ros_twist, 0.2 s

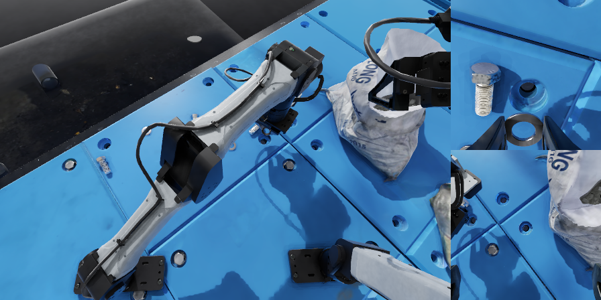R 272 -295 300, 46 2 -89, 0 -100 -2, 98. L 351 -129 58, 6 -4 -100, -61 -80 0, 29. Camera 67 13 566, 40 -3 -92, -4 -100 2

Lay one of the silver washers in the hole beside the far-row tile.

right_twist: {linear: {x: 0.000, y: 0.000, z: 0.000}, angular: {x: 0.00, y: 0.00, z: 0.00}}
right_gripper: {position: 0.098}
left_twist: {linear: {x: -0.003, y: -0.006, z: -0.029}, angular: {x: -0.02, y: -0.02, z: 0.00}}
left_gripper: {position: 0.023}
